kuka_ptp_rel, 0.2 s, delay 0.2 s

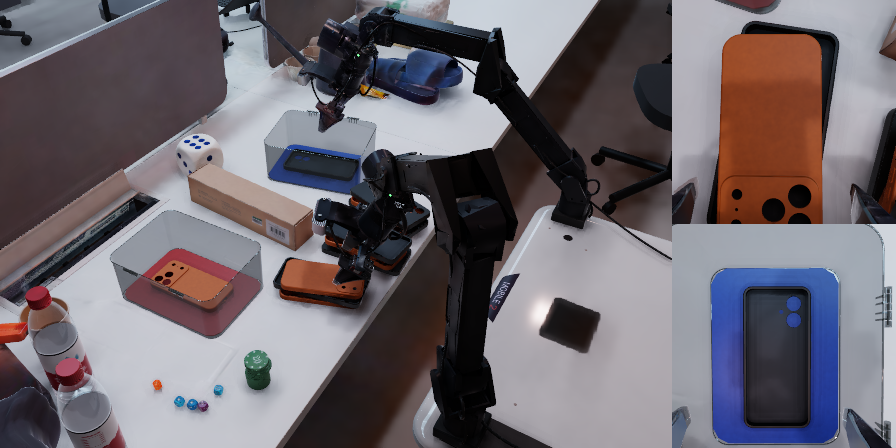R joints 12 134 138 -70 0 -2, 536 -186 144, 38 9 -92, 24 -97 0, 88. L joints -42 93 62 -42 -29 -60, 304 141 74, 47 20 -86, 38 -93 -1, 87. Camera -120 866 853, 40 -66 -63, -85 -52 0

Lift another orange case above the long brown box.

R: GRIP(88.6)
L: PTP_REL {A1 -0.29, A2 0.19, A3 -0.90, A4 0.99, A5 -0.12, A6 -0.33}
L: GRIP(88.5)
